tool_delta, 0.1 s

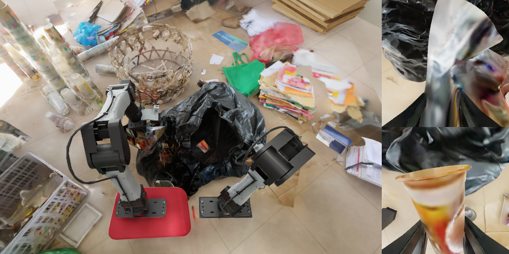R 309 882 290, -21 97 14, 91 14 39, 40. L -215 749 438, 17 99 1, 10 -1 -100, 36. Camera 1089, 0 86 51, 100 0 0

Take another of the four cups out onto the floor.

R465513497496499500496 L500500500500500500493
